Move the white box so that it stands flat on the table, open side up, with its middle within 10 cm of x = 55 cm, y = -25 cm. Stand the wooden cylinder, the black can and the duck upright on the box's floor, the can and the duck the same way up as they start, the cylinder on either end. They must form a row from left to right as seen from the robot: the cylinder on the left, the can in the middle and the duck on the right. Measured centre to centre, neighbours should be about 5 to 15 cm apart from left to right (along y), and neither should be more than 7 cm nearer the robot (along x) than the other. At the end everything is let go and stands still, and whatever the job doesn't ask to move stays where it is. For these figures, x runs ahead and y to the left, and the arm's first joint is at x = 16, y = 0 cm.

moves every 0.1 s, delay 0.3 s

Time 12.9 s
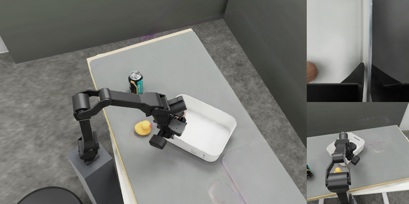C556 R517789400533594490446510416001

R497500496500508499499
R499500498500504500499
hold
hold
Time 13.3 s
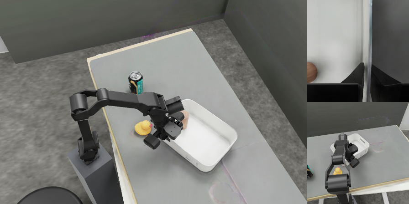C556 R514789397532593484432511427001

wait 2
R500497500500500500540
R499495501500500500540
R497490501500500500540
R495487501500500501534
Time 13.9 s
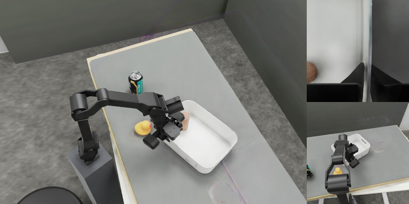C556 R514789397531593483430510429001

R482475510499494500517
R470467519497487500507
R456473530494473500500
R448484537491463500500
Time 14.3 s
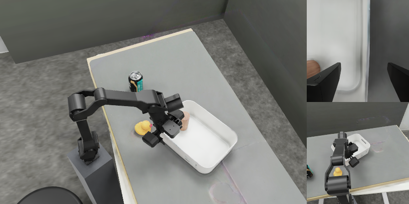C556 R513785397531594483430510429059

R451494536491462500500
R458499530493467500500
R470501522496478500500
R478502515498487500500
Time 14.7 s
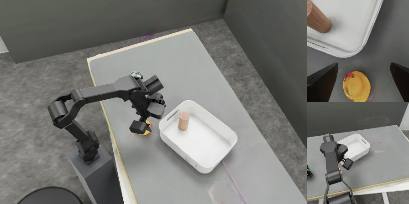C556 R496774410537592489464504407066

R490500507499495500500
R496500502
hold
hold
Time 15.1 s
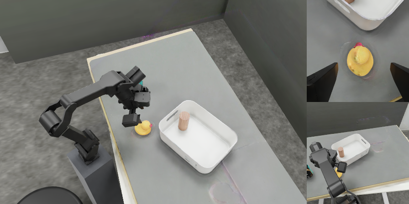C556 R485774418540592496491499400066

hold
R502508500
R504515499
R507529500
R511538500500499499500
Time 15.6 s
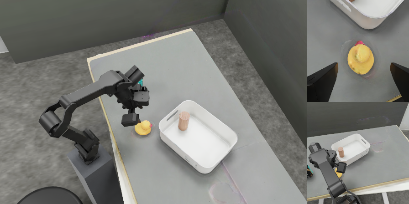C556 R485774418540592496492499400066

R511537500
R509530500
R506522500
R504518500
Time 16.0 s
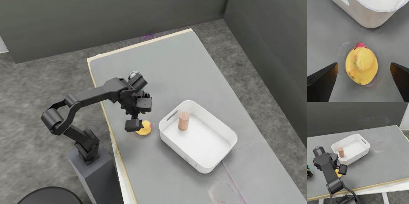C556 R487784418540592496491499400066

R502509500
R501503500
hold
hold
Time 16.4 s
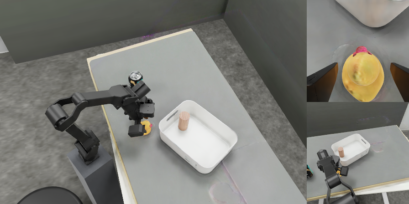C556 R490794418540591496492499400066

R499500501500500500460
R500500500500500500460
R500500500500500500473
R499501500500500501494
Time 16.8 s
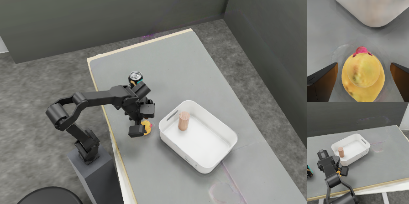C556 R490794418540591496492499400058

R500500500500500500495
R500500500500500500495
R499500500500500500495
R500491500500500500505
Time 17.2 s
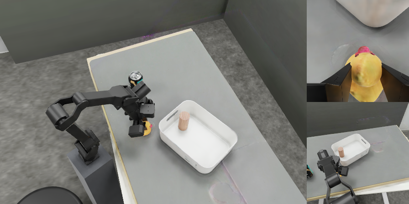C556 R490794418540591496492499400029

R500482500
R500463500500498500500
R499448500500496500500
R504438497500495499500
R510435495500495499500
R528447487500500499500
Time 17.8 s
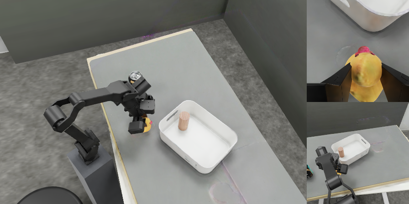C556 R490787418540592496492499400029

R542461482500503500500
R555481478499504500500
R562493477500504499500
R564505475
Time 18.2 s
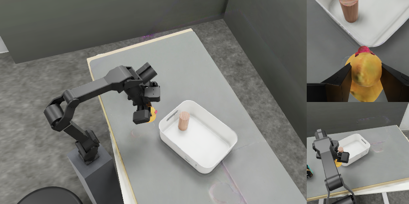C556 R498762415540592498496499400029

R564508476
R563509475499500499500
R563509475
R558508478
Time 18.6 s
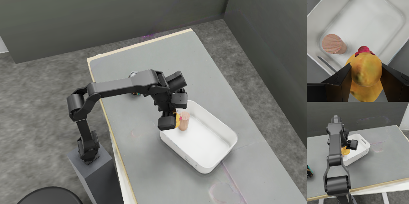C556 R519760407540592496491500400029

R552507480
R537505486
R525503490
R512501496
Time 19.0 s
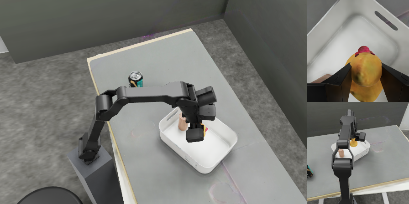C556 R546765396540592496491499400029

R504499498
hold
hold
R503507500
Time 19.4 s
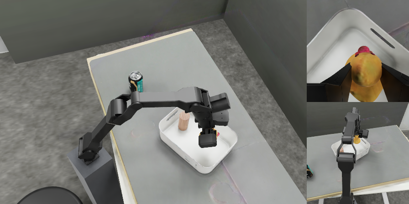C556 R555767393540592496491499400029

R506514500
R511529500
R515541499
R515543500
R514539500
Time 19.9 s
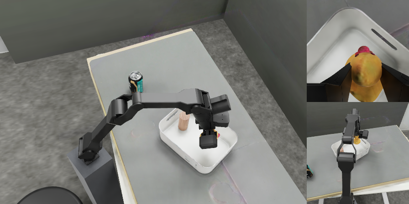C556 R557771393540592496491500400029

R510529499
R506524500
R502516500
R501513500
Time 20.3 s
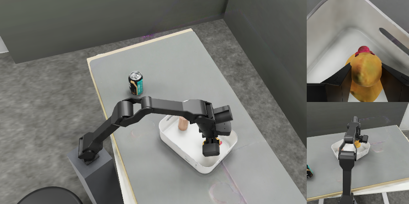C556 R561786393539592496491499400029

R500506500
hold
R499502500
hold
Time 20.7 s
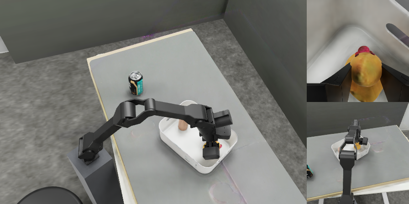C556 R562793393540592496491500400029

R500500500499499500537
R500498500500500500537
R500497499500500500525
R501495500
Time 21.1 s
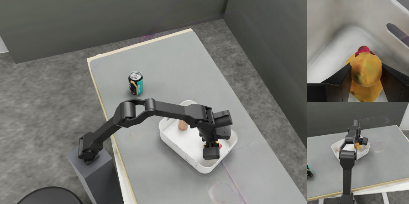C556 R562793393540592496491500400029

R500491500
R500487500
R491473508
R483463515
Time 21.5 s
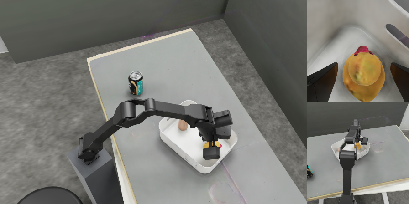C556 R562793393539592496492499400066

R467465530500498499500
R456473539500497500500
R449485545500495501500
R448488547501495500500
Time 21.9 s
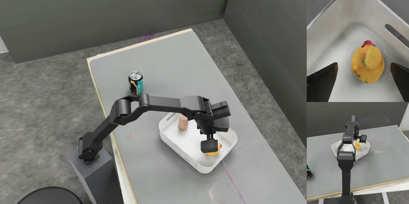C556 R557782397540592496493499400066

R447492546501495500500
R446493547501495500500
R447493547500494500500
R446494546500493500500
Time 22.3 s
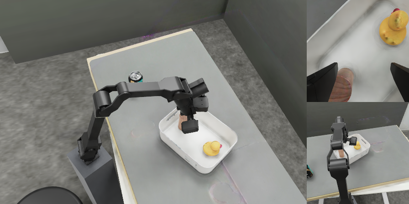C556 R538774415540592499499499400066

R447492547501492500500
R447493547500491500500
R446492547500490500500
R446493547500489500500
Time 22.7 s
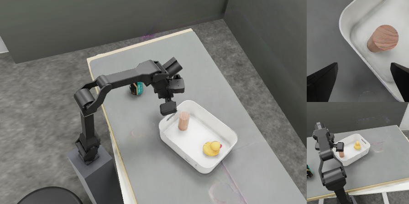C556 R516771434540592502508499400066

R447492546501488500500
R447491547501487500500
R453492542501488500500
R460494536500489500500
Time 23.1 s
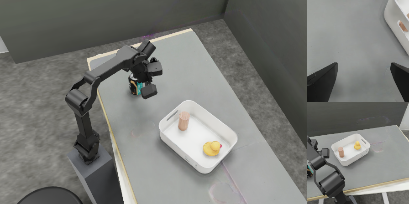C556 R495768452539592508523499403066

R473495525500493500500
R481495518500496500500
R492497508
R498499503
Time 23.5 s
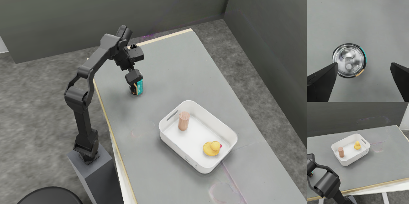C556 R478766468538592514538499407066

hold
hold
hold
hold
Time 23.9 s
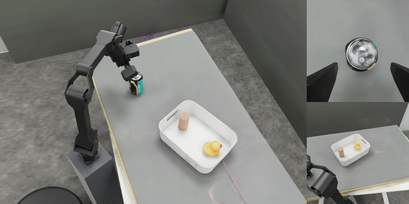C556 R474765471537592515539499408066

R501506501501500500520
R503514501500500500519
R507526503500500500509
R508534505
R508534505
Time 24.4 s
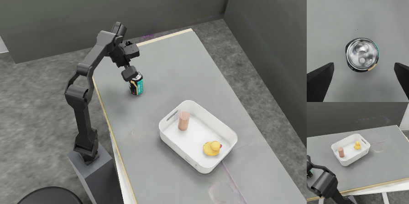C556 R475767471537592515539499408082

R508529504
R506521503
R504516502
R502507501
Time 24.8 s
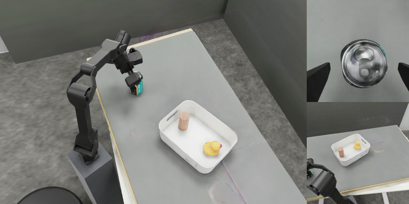C556 R477778473537592515539499408086

R500502501
hold
hold
R500500500500500500472
